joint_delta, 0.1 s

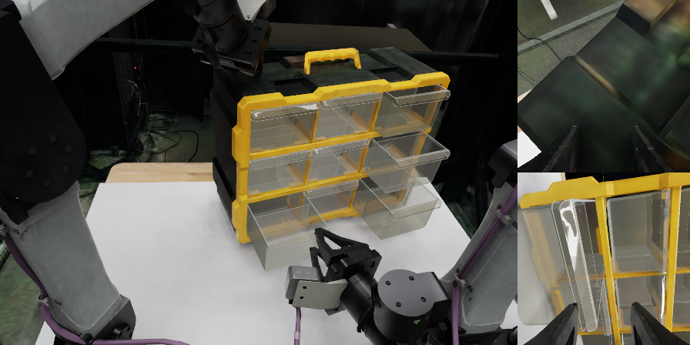R joints 93 110 21 78 73 -74, 143 -3 119, 94 35 -5, 9 -9 99, 35. L joints -32 88 101 -63 -1 0, 337 107 326, 55 -33 -77, -51 -86 0, 36. Camera -229 145 554, 78 -10 -61, -8 -100 5

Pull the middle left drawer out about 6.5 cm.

R462409523443447391501 L499508498459497500499
